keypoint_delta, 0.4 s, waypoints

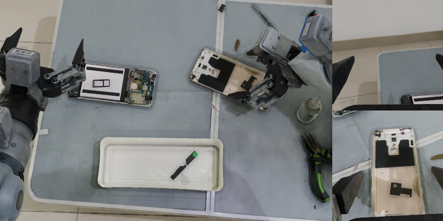R 141 843 372, -57 78 26, 42 0 91, 89. L -174 748 401, 18 27 95, 98 0 -19, 101. Camera 872, 1 94 34, 100 -1 0

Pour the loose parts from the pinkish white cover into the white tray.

R501501500503502505500501497
